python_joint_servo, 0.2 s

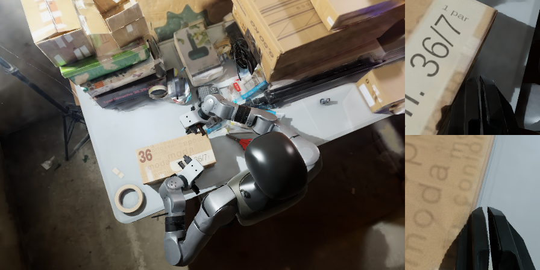R joints -74 -1 44 41 5 34 63, 285 127 90, -13 65 -75, 99 15 -5, 3. L joints 30 55 20 -45 -18 29 -65, 131 138 92, 18 -68 -71, -94 -32 7, 1. Camera 4 187 1072, 25 -10 -96, -39 -92 0
right.servo_j([-1.292, -0.024, 0.771, 0.709, 0.092, 0.585, 1.108])
right.gripper.move(0.003)
left.servo_j([0.523, 0.963, 0.345, -0.781, -0.323, 0.505, -1.127])
left.gripper.move(0.001)

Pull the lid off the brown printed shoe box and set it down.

right.servo_j([-1.293, 0.007, 0.771, 0.725, 0.111, 0.573, 1.142])
left.servo_j([0.509, 0.948, 0.330, -0.780, -0.304, 0.450, -1.113])
left.gripper.move(0.004)
